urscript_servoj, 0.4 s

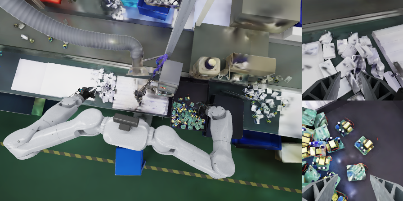R joints -40 17 7 -98 37 -2 52, 263 -442 150, 23 36 -90, 89 -45 5, 41. L joints 34 40 24 -126 -68 -8 -9, 206 411 149, 68 -14 -72, -19 -98 1, 26. Camera 124 -97 1142, 10 2 -100, 23 -97 0
servoj([-0.6926, 0.2927, 0.1264, -1.7163, 0.6401, -0.0287, 0.9040]) # right
rq_move(128) # right
servoj([0.5932, 0.6922, 0.4134, -2.1914, -1.1859, -0.1423, -0.1588]) # left
rq_move(175) # left

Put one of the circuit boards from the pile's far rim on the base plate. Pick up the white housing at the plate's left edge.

servoj([-0.6889, -0.0482, 0.2427, -1.6859, 0.2391, -0.1196, 1.1292]) # right
rq_move(129) # right
servoj([0.5675, 0.4989, 0.7559, -2.4764, -1.1858, -0.1072, 0.5063]) # left
rq_move(174) # left
